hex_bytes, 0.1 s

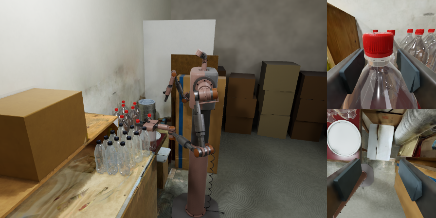R 27 697 2205, -28 96 5, 18 1 98, 52. L -207 708 1602, -94 0 34, 34 1 94, 43. Camera 1026, 0 34 94, 100 0 0

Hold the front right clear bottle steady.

800800800800800800563800800800800800800514
